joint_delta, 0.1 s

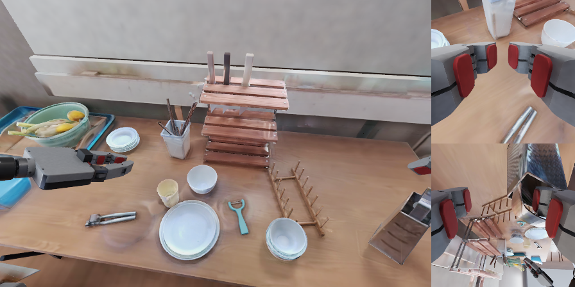R joints -49 31 -81 100 88 -123 -43, 366 -527 257, 27 37 -89, -89 45 -8, 106. L joints -106 -81 92 -126 -37 95 17, 536 303 159, 58 -50 -65, -66 -75 -1, 24. Torso joints 58. Base. Camera 78 -1 714, 71 -1 -71, -1 -100 0

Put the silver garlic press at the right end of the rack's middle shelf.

R609504330506480507538500 L500500500500500500500499
